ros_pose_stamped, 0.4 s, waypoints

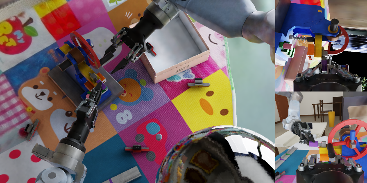R 508 -23 153, -31 90 -32, 95 30 -7, 46. L 454 22 164, 72 -69 -5, 10 4 99, 14. Camera 33 93 1113, 35 -15 -92, -40 -92 0
right_pose: {position: {x: 0.5081, y: -0.0233, z: 0.1527}, orientation: {x: -0.497, y: -0.642, z: -0.321, w: 0.488}}
right_gripper: {position: 0.0464}
left_pose: {position: {x: 0.4537, y: 0.0222, z: 0.1635}, orientation: {x: 0.650, y: 0.316, z: 0.243, w: 0.647}}
left_gripper: {position: 0.0140}

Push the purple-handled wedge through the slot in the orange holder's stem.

right_pose: {position: {x: 0.5068, y: -0.0314, z: 0.1407}, orientation: {x: -0.504, y: -0.645, z: -0.310, w: 0.483}}
right_gripper: {position: 0.0463}
left_pose: {position: {x: 0.4602, y: 0.0253, z: 0.1628}, orientation: {x: 0.650, y: 0.319, z: 0.251, w: 0.643}}
left_gripper: {position: 0.0000}
